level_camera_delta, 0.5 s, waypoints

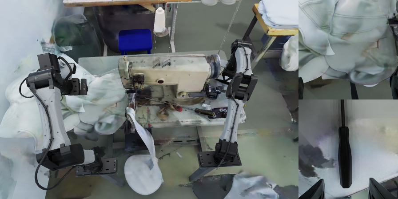R 455 903 691, 1 100 -1, 45 0 89, 49. L -344 656 446, -1 89 46, 100 -1 4, 98. Camera 963, -2 86 51, 100 2 0

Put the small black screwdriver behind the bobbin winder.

R507496507519498528501
